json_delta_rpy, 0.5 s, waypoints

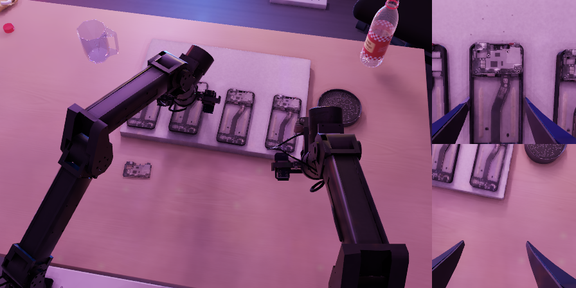R 328 -242 129, 39 8 -92, 18 -98 -1, 86. L 526 66 38, 40 1 -92, -1 -100 -1, 74. Camera -227 -137 1066, 53 9 -84, 17 -99 0

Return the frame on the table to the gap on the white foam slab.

{"right": {"position": {"x": -0.3, "y": -0.1, "z": -0.1}, "grip": 1.00}, "left": {"position": {"x": 2.8, "y": -5.0, "z": -6.0}, "rotation": {"roll": -0.6, "pitch": -0.1, "yaw": -0.2}, "grip": 0.99}}
